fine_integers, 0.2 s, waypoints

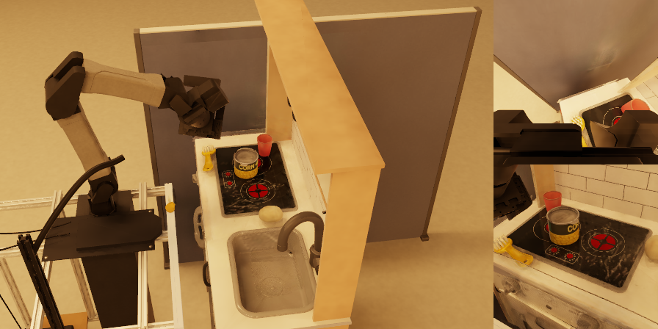R 285 132 141, 26 72 -64, 94 -34 0, 63. Camera 229 -1079 1074, 11 75 -65, 99 -14 0
28483,13237,14074,-20328,-14181,-9454,6254

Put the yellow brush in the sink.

28688,13303,11651,-20400,-14130,-9318,6209
